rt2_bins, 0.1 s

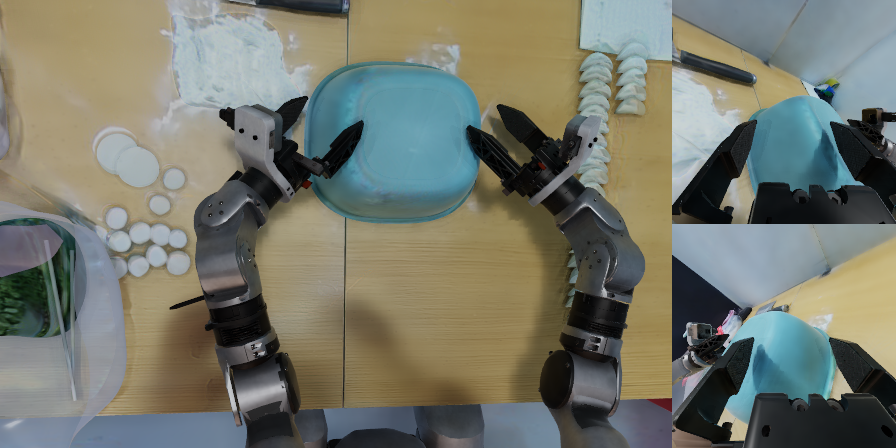R 409 -100 84, 72 65 -23, 39 -66 -64, 82. L 414 94 87, 72 -66 -22, -40 -66 64, 82. Camera 298 198 854, -1 -15 -99, 1 -99 15

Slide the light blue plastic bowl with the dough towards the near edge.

0 128 128 128 128 128 128 0 128 128 128 127 128 128 0
